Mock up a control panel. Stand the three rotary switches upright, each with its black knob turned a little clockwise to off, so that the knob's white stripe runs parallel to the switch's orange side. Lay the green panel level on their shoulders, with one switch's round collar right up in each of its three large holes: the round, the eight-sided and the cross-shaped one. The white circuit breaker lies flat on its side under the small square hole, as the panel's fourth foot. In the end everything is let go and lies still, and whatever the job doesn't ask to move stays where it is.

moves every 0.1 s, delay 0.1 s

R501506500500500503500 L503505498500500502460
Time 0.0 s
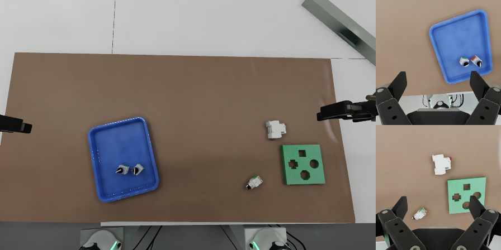C581 R599605273504600501600496494088e602554155 L400598265503600496600496493088e400555152

R502512501500499505500 L506510495500500504460
R505531502500498505500 L516524488501499504460
R507547504500497505500 L524537482502498504460
R511569504500496504500 L535554471503497504462
R513585504500496503500 L542566460503496503473
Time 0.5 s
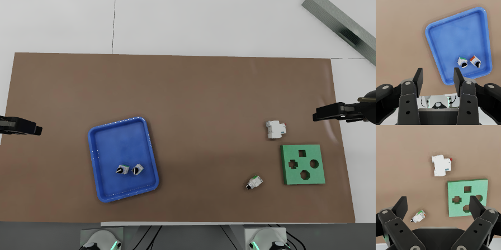C581 R602616274502600500600498496088e602554156 L407607264503600494600497494034e400555149

R515596503500495503500 L548575452504496503486
R515600503500495503500 L550579447504495502500
R514597502500495503500 L550580447504495501500
R512592502500495503500 L548580449505495501500
R510580502501496503500 L542574455505495500500
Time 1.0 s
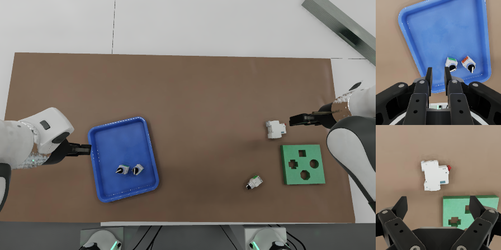C581 R609653276502600499600498502088e603556161 L426637249500600496600500497020e402554136

R508570503501497503500 L538569460504496500500
R506555503501498503500 L531557467504496500500
R504544503501498503500 L526548474504496499500
R502530502501498502500 L519536481504497499500
R500520502502499502500 L514527486503497499500
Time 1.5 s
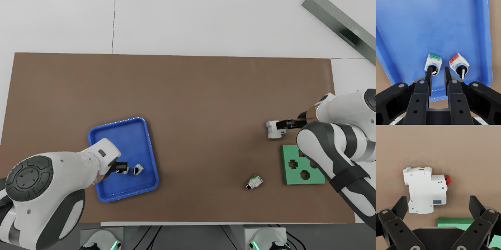C581 R612676277502600498600498505088e603559170 L439661237499600497600501500020e404554132

R499509501502499502500 L508517491503497499500
R498503500502499503500 L506509495502498499500
R498499500502499503500 L505504497502498499500
R498499500502500503500 L505501498502498499500
L505501499502498499500
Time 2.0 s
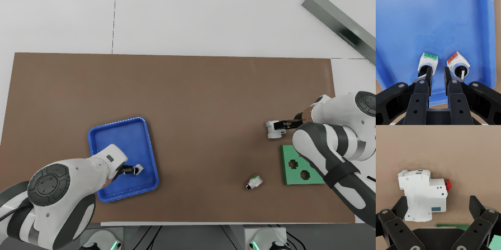C581 R612678277502600498600498505088e603560172 L439665235499600498600501500020e404554132

R498499499 L505501499502498499500
L505501499
R499499498 L504501498
R499498498 L503500498
R499497498 L501499498
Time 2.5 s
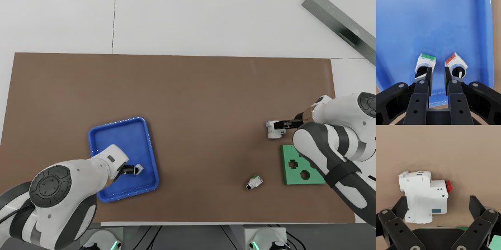C581 R612679278500600500600500505088e603559171 L441666235500600499600500502020e404554131

R499497498 L499498499
R499497498 L499498499
R499498499 L499498499
R500500499 L499498499
L499499499
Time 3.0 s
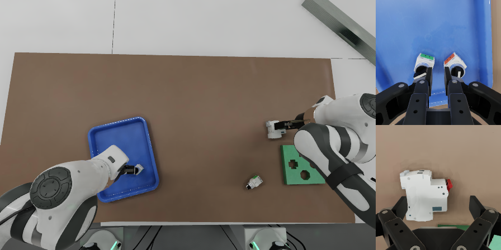C581 R612678277499600500600501505088e603559170 L441665235500600500600500502020e404554131

hold
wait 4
R495500499 L501496500
R491501498 L503492499
R488502496 L512490496
R485503495 L522489492
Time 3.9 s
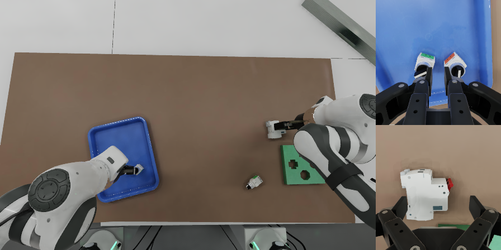C581 R611678277499600500600501505088e603559170 L441665235501600500600499502020e404555130

R487502496 L526497490
R491501497 L526505489
R494499498 L517509493
R495499498 L509512497
R495502499 L504510501
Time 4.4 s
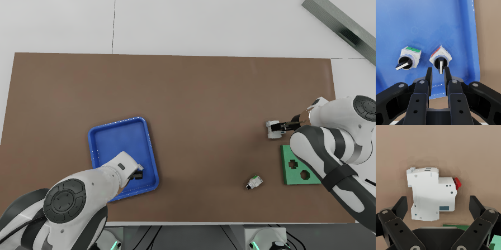C581 R609679276499600500600501507088e602559170 L449665231500600501600500502020e404555128

R495506499 L503508503
R496513499 L503509504
R496519499 L504510504
R497522500 L504515504
R497523502 L504519504
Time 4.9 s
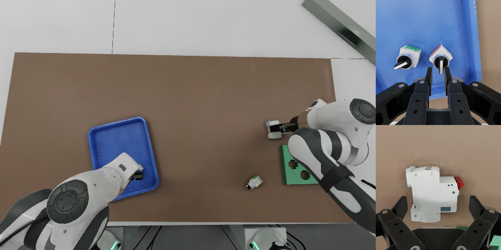C581 R609683275499600500600501506088e602559171 L448666231500600501600500502020e404555129

R497520504 L504521504
R497516505 L504520504
R497512506 L504516504
R497508506 L504512504
R497506505 L504508504
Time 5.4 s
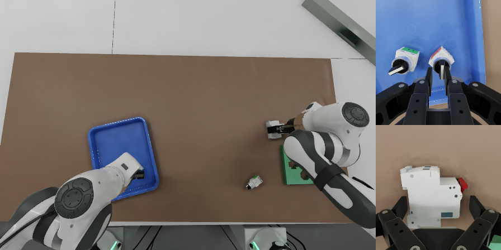C581 R609687274499600500600501506088e602560172 L448671230500600500600500502020e405555131

R497505505 L504506504
R497505505 L504505504
R497505505 L504506504
R498504505499502499460 L504507504499500500490
R499503505499501499460 L503507503499500500490
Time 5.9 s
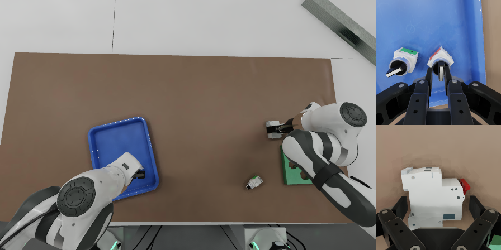C581 R608688275499600500600501505086e602560173 L449672231500600500600500502020e405554132

R500500504499501499460 L501507501498500501490
R501497502500500499460 L498509498497500501500
R499487499499497500460 L497510496497501502500
R497477498499494500460 L497512495496502502500
R488474494499483500460 L497512495496516502500
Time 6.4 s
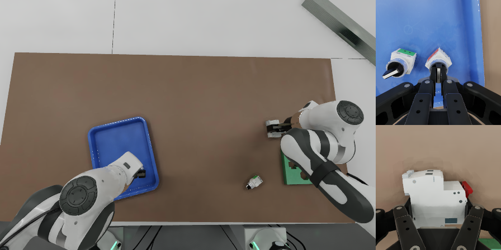C581 R607687276499600500600501505066e601561174 L449672231501600500600499502010e405554133

R481473489499472499490 L497512495496531501500
R469478482500458499490 L497512495496551501500
R462482476500448499490 L497512495496563501500
R458486471500440498490 L497512495497556501500
R457488467500435497490 L497512495497544502500
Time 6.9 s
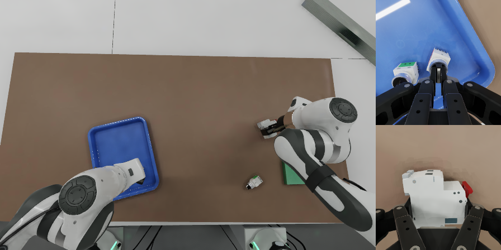C581 R593684275497600500585502552066e600560172 L449672231501600500586499450010e404554133

R458488467500433497490 L498512495497527502500
R459488468501432497490 L498512495497516502500
R460489469502432497490 L497512495497509502500
R461489470502432497490 L497512495497506502500
R461490471503432497490 L497512495497505502500
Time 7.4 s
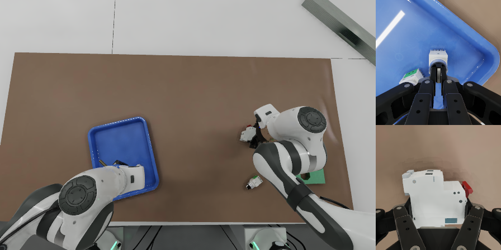C581 R572683267497600497516503599066e596558168 L449672231501600500575499434010e403554134

R461490473503432497490 L497512495497505502500
R462490474503431497490 L497512495497505502500
R462490474504431497490 L497512495497505502500
R463491475504432498490 L497512495497504502500
R464491476504433498490 L497512495497504502500
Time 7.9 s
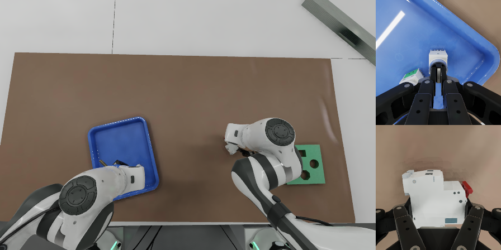C581 R551683259497600497434501575066e593558166 L449672231501600500575500433010e403554134

R469491478504439497490 L497512495497504502500
R472491481504444497490 L497512495497504502500
R479491485504452497490 L497512495497504502500
R483491488504458497490 L497512495497504502500
R491492493504467497490 L497512495497504502500
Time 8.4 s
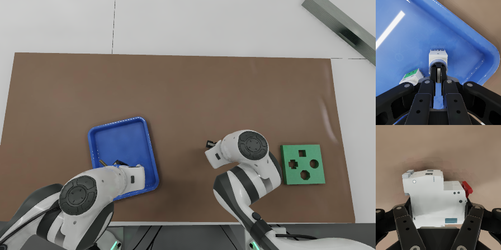C581 R536683252498600497402498517066e590558164 L449672231501600500575500433010e403554134

R495492496504474497490 L497512495497504502500
R501496499503482497490 L497512495497504502500
R504501501503488497490 L497512495497504502500
R507507502503492497490 L497512495497504502500
R507512502503494497490 L497512495497504502500
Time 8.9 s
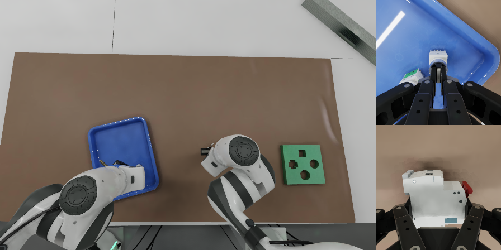C581 R533683250498600498400498498066e589558165 L449672231501600500575500433010e403554134

R507512502503495498490 L497512495497504502500
R508511501503496498490 L497512495497504502500
R508506500503496497490 L497512495497504502500
R509502500503496497490 L497512495497504502500
R509498500503496497490 L497512495497504502500
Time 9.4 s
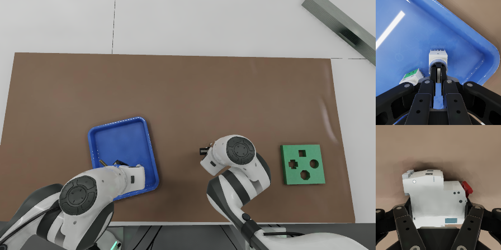C581 R532688251498600498400498497066e588559167 L449672231501600500574500433010e403554134

R509497500503497497490 L497512495497504502500
R509497500503497497490 L497512495497504502500
R509497500503497497490 L497512495497504502500
R508497499502498498490 L497512495497504502500
R507497499 L497512495497504502500
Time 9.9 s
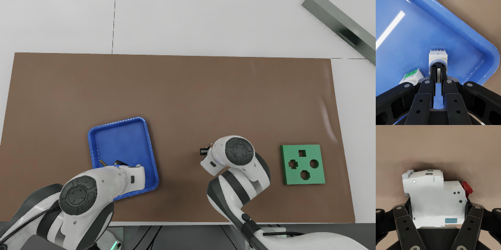C581 R533688251500600499400500494066e588559167 L449672231501600500574500433010e403554134

R506496498 L497512495497504502500
R505496498 L497512495497504502500
R504496499 L497512495497504502500
R503497500 L497512495497504502500
R502498501 L497512495497504502500
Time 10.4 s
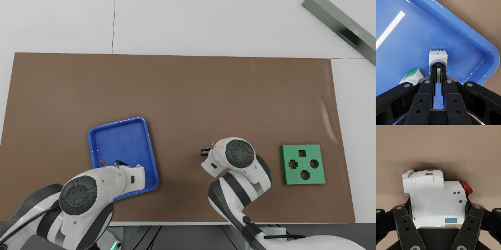C581 R534687251501600500400501494066e589558166 L449672231501600500574500433010e403554134

L497512495497504502500
L497512495497504502500
L497512495497504502500
L497512495497504502500
L497512495497504502500
R499503500 L498506497498504501506
R498505501 L500501499499504501506
R498506501 L500499499499504501506
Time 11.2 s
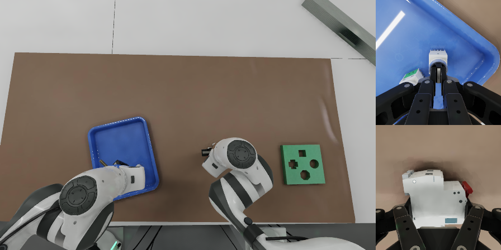C581 R535687251501600500400501494066e589558165 L449672231501600500574500433015e403554134

R497507501 L499498500500504501500
R497507502 L498498501500503501529
R497506502 L498498501500503501528
R497506502500500500514 L498502502500503501528
R497505503500500500514 L497507502500503501516
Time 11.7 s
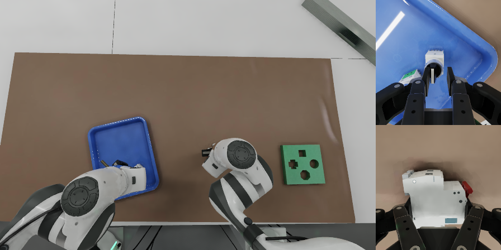C581 R535687250501600500400501494066e589558165 L450672231501600500574500432039e403554134

R497504503500500500514 L497510503
R497502502500500500509 L497512503
R497488502 L497509503
R497473501 L497505503
R501461497501503500484 L496502502
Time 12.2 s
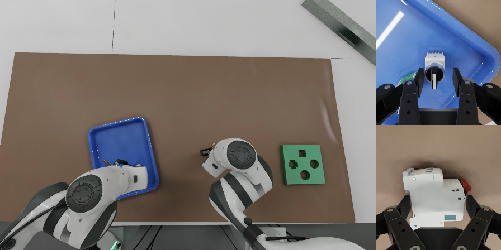C581 R534686252500600501400501494080e589557163 L450676231501600499574499432044e404554136

R506453490503505500484 L496500502
R517459476508513500485 L496499502501503501460
R526469464513519500500 L496499502501503501460
R541481449521527498500 L496499502500503501460
R551489439527533495500 L496499501500502501471
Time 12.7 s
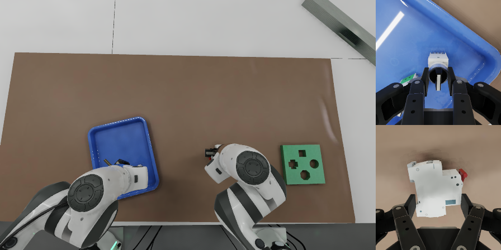C581 R539674249503599513401501512067e592554149 L450676231500600500573500431029e404554137

R559492431531537491500 L497492501500501500471
R564492430532539488500e498513373 L498485500500501500471
R565489437531537486500e491522379 L505470502500502500490
R564487447530535483500 L511455504500504500490
R560485459526530482500 L527453510500508500490
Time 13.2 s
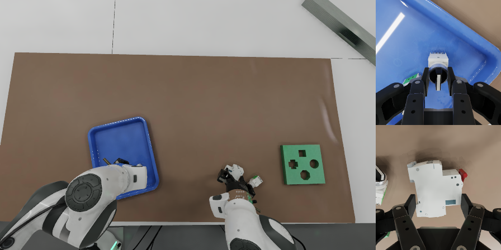C581 R556676224528588538418502557067e593555118 L451672232500600500571500430029e404554137

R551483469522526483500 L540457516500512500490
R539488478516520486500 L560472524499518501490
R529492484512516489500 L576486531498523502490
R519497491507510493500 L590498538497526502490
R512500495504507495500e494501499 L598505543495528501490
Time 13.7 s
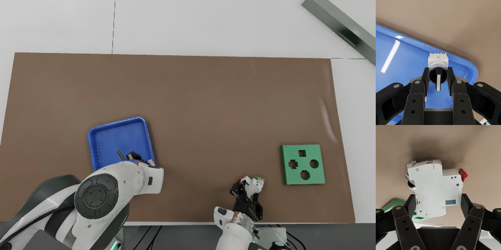C581 R569674214552573545435500576067e590561101 L471660240500600505553504415029e408556144

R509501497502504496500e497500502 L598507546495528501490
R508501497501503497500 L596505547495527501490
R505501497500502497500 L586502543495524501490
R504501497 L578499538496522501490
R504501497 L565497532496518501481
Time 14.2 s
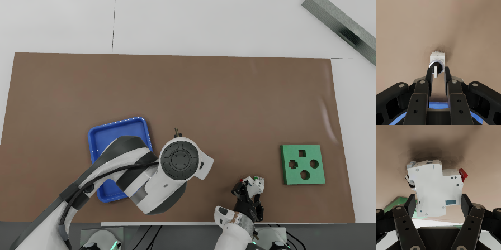C581 R571674214554571545437498578067e589562100 L504663254500600503520503402009e421564169

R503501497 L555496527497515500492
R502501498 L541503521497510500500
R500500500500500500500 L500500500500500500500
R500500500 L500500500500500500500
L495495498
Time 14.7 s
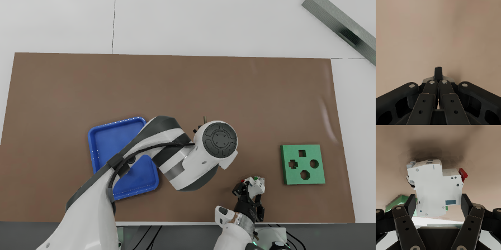C581 R572674214555570545437499578067e588562100 L516666259499600502508502400000e429572180

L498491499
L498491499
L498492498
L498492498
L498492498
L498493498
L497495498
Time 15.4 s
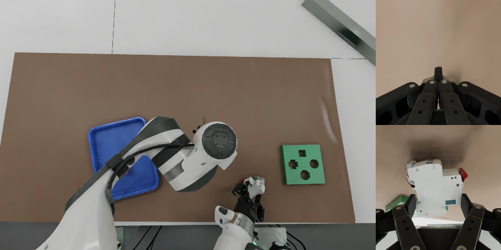C581 R572674214555570545437499578067e588562100 L516664259500600503507503400000e429572180

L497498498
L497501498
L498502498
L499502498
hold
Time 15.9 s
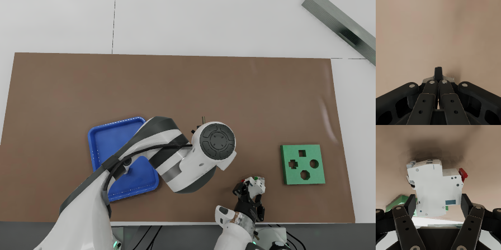C581 R572674214555570545438499578067e588562100 L515664259500600502508502400000e428571180

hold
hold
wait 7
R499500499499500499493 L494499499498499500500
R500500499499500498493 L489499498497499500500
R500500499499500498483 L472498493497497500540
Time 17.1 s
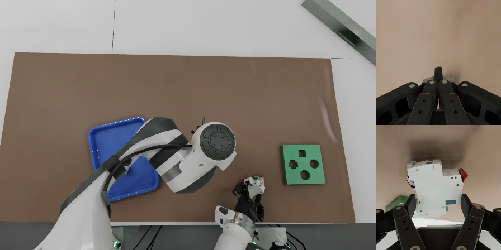C581 R572674214555570545437499578067e589562100 L515664259499600502509502400000e426570179

R500500500499500498483 L458496489497496499540
R500499500499500498460 L438494481498494499540
R500498500499500499460 L423491477499493498538
R500491500499501499460 L418490475500493497526
R500485500 L417491474500494497514
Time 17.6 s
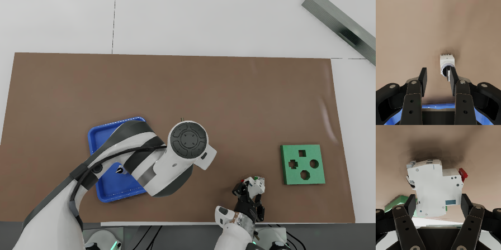C581 R572674214555570545436500577067e589562100 L494662256498600499518499402047e419564170

R500477500 L428492476501495497500
R499470501 L439494479501496497500
R496470506499498503490e521504487 L457496484501497497500
R494473510497494505490e523504488 L469497488501498496500
R490479517493486510490 L484498494501500496500
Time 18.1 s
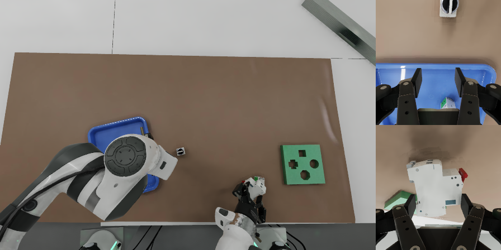C581 R571670214553572544434503575067e593561100 L469660249496600499527500404050e410556154

R486485525489480514490 L494499497501501496500
R481489533482472518490 L501499500500502496500
R480493538477467519490 L504499501500502496500
R477497539473466518490 L505498503500502495500
R473503540470466516490 L505498503500502495500
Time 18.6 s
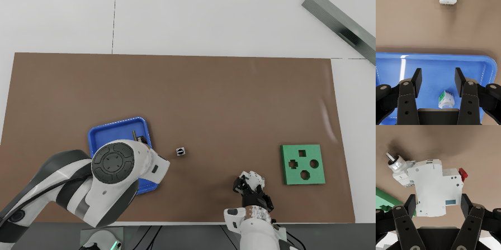C581 R565666224522590539411503545067e602558107 L466660247497600499527500404050e409555151

R471510540470469511490 L504498503500502497500
R471516542472471508490 L502498501
R476523538475477504490 L502499500
R480527534478481502490 L502499500
R485524528483487500490
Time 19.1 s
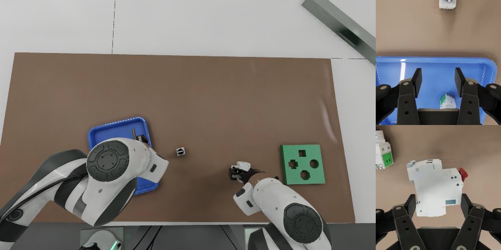C581 R557671235502599511400501505067e605552131 L467660248500600499526500403050e409555151

R490519523487491500490
R494510517492496500490
R498503512495499501490
R501497508497501501490
R503495506498502501490
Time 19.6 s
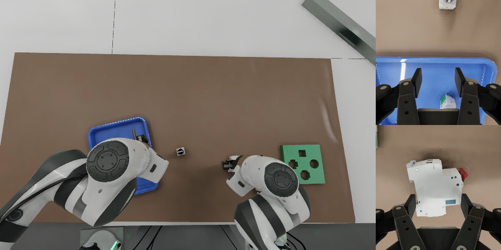C581 R553677239502600502400502495067e599552145 L467660248500600500526500403050e409555151

R503494505498502501490
R503495505498503501490
R503495505
R502497504
hold
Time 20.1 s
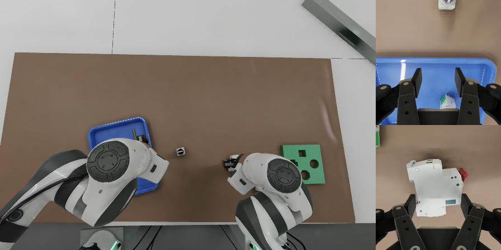C581 R554676240501600500400501497067e599552146 L467660248500600500525500403050e409555151

hold
R499502499
R499502500
R500502500
hold
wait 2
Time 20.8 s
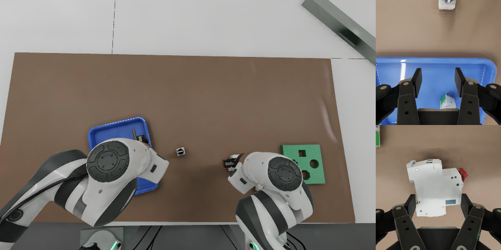C581 R554676240501600500400501497067e598552146 L467660248500600500525500403050e409555151

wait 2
R495500504 L506501498
R490500507501502501490 L511502496
R477500516501505501490 L525506492
R464501524500507500490 L537510489
R455502529500509500490 L542513489
R451504532500510499490 L543516492
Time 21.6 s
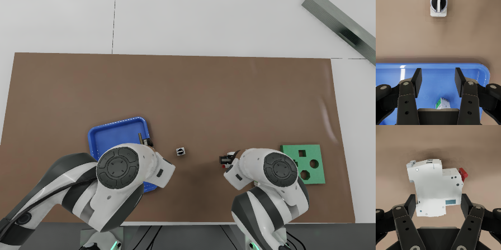C581 R547675245500600501400500502067e595553151 L475660243500600499525500403050e410556151

R458506527499509499490 L532516498
R466505522499507499490 L522514503
R480507514499505499490 L512511507
R489507508499504499490 L506508509
R496510502 L504506508
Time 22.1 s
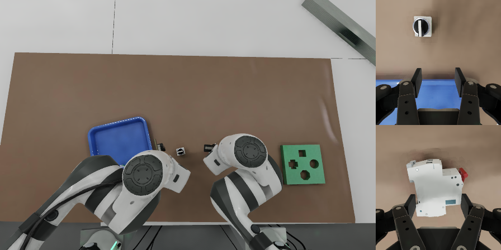C581 R535677254500600501400500509067e589557161 L482663241501600498525498403050e412556154

R498511499 L504505508
R499510498 L503505508
R498509499 L503505508
R498507500 L503505506
R497507501 L503505504
